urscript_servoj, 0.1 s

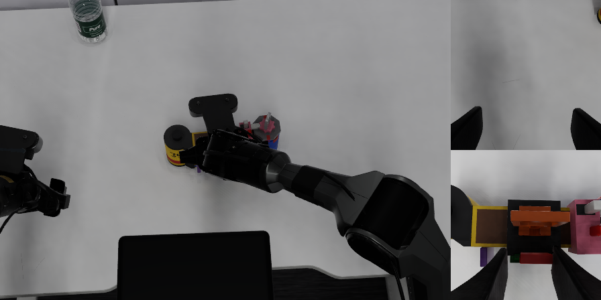R joints 54 113 -79 -30 48 65, 331 -3 97, 49 2 -87, 8 -100 2, 34. L joints 6 59 -39 -15 50 28, 238 287 174, 45 -13 -88, -27 -96 1, 68. Camera -193 17 1144, 45 -2 -89, -5 -100 0
servoj([0.9441, 1.9696, -1.3766, -0.5230, 0.8458, 1.1364]) # right
rq_move(168) # right
servoj([0.1133, 1.0345, -0.6858, -0.2594, 0.8687, 0.4940]) # left
rq_move(81) # left

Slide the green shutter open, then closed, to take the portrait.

servoj([0.9363, 1.9683, -1.3752, -0.5234, 0.8461, 1.1475]) # right
rq_move(165) # right
rq_move(80) # left
